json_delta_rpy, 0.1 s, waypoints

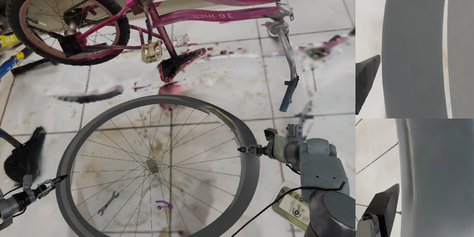R 501 -290 37, 27 65 -71, 18 -76 -62, 67. L 366 447 50, 62 -53 -58, 15 -65 75, 91. Camera 159 -208 1068, 42 17 -89, 6 -99 -16

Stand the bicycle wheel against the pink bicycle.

{"right": {"position": {"x": -6.5, "y": 2.7, "z": 38.1}, "rotation": {"roll": -0.9, "pitch": -6.5, "yaw": 0.0}, "grip": 0.26}, "left": {"position": {"x": -3.8, "y": -4.1, "z": 18.1}, "rotation": {"roll": -0.6, "pitch": -6.2, "yaw": -0.2}, "grip": 0.49}}
